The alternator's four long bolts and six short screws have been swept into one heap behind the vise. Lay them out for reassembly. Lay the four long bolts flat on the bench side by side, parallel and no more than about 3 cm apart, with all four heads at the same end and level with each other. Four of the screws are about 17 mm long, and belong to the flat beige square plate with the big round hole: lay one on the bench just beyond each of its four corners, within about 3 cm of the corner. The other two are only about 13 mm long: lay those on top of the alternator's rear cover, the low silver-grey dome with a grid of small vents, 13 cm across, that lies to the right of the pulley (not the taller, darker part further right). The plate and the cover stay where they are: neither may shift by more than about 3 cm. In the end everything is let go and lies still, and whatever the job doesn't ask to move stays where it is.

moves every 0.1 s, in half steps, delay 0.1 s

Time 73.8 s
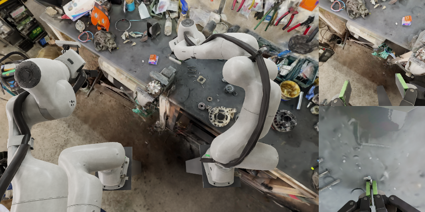C571 R536772428500600500410500544006e586649335 L417676349500587550600500501087e436633199

R501448496
R501464496
R501490496
R499506496
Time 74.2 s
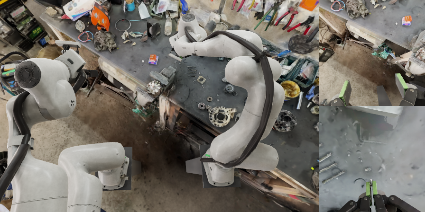C571 R536764428501600500410501544006e586645333 L417676349500587550600500501087e436633199

hold
hold
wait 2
R514486477501504502495
R528472454501508502495
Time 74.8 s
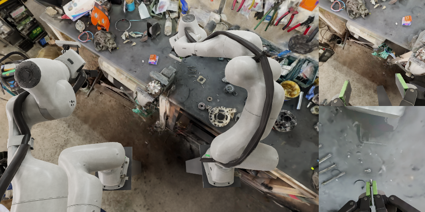C571 R536764428500600499410500544006e587644332 L417676349500587550600500501087e436633199

R533466442500510500495
R531476441500510500495
R529490442500510500495
R536492444501510502495
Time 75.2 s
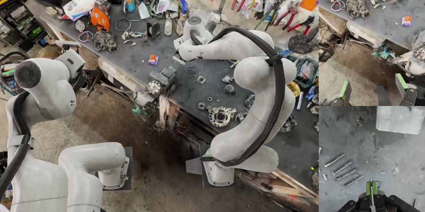C571 R543759417500600499414500550006e590634325 L417676349500587550600500501087e436633199

R536492444501510502495
R533496442500510500495
R534502444500510500495
R536500446502510499495
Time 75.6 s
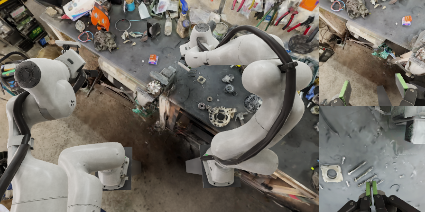C571 R551758405500600499417500556006e592626316 L417676349500587550600500501087e436633199

R540498444501510502495
R538498445500510500495
R539498447501510502495
R541500448500510500495
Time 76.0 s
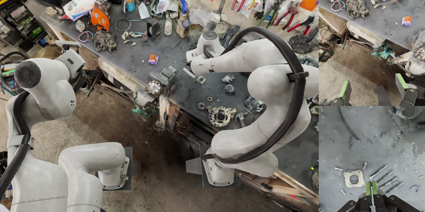C571 R559758394500600499422500562006e593620308 L417676349500587550600500501087e436633199

R541500448501508502495
R542498452502508499495
R544498452501510502495
R547498453500510500495
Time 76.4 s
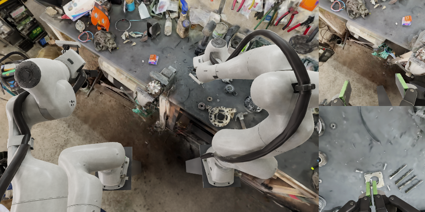C571 R568758384500600500426500568006e592615299 L417676349500587550600500501087e436633199

R548498459501508502495
R548498459500508500495
R549498461500510500495
R551498462502510499495
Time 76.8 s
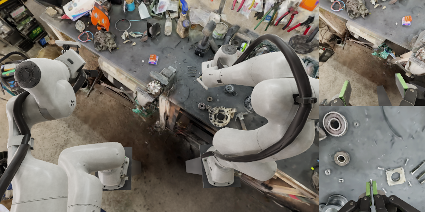C571 R579758374500600499431501573006e590611292 L417676349500587550600500501087e436633199

R554498463502510501495
R554498465501508502495
R556498469500508500495
R557498473500510500495
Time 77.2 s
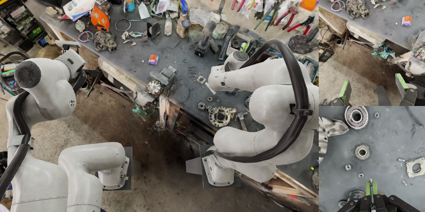C571 R590758367500600500437500577006e587609286 L417676349500587550600500501087e436633199

R559500472500508500495
R560500476501508502495
R562498476500510500495
R562498478502508499495
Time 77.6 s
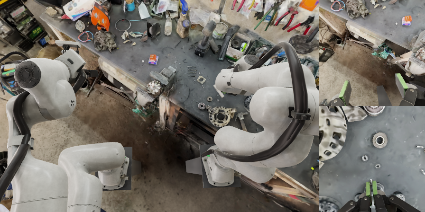C571 R603758361500600499442500582006e587609283 L417676349500587550600500501087e436633199

R559498481502508499495
R561500482501510502495
R563500481500510500495
R564500483500508500495
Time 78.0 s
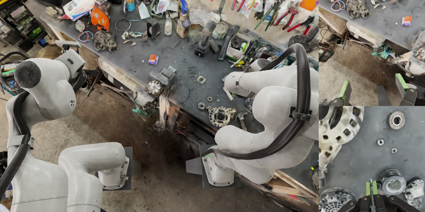C571 R616758356500600500448500586006e589608281 L417676349500587550600500501087e436633199

R563500488500508500495
R566500489500508500495
R566502489501508502495
R566504489500510500495
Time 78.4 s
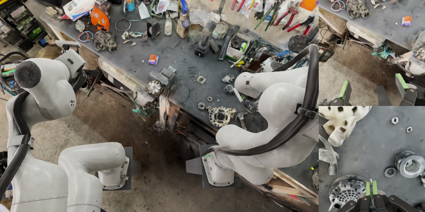C571 R630758353500600500454500589006e593609281 L417676349500587550600500501087e436633199

R564504490500510500495
R554514492498508501495
R543520496498506501495
R536520496500506500495
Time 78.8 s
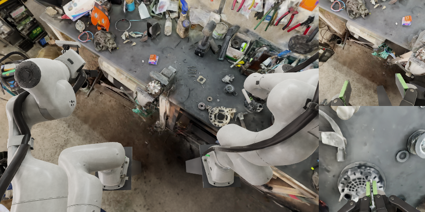C571 R641760350500600500460500592006e599610282 L417676349500587550600500501087e436633199

R530516497
R522512498500504500495
R517508501
R509510503
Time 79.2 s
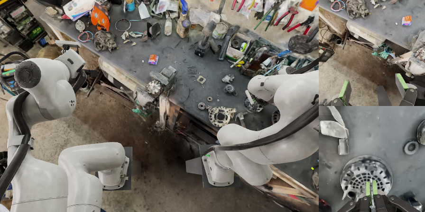C571 R647763349500600500463500593006e604611284 L417676349500587550600500501087e436633199

R503512503
R501516504
R503516503
R504512505
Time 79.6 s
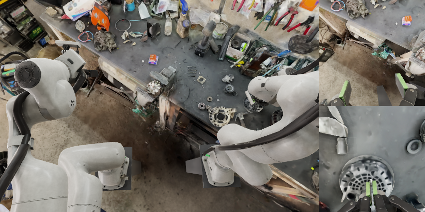C571 R647765349499600500463500593006e607613285 L417676349500587550600500501087e436633199

R501512504
R501508504500500500514
R501506504500500500505
R503500503500500500505e494500508
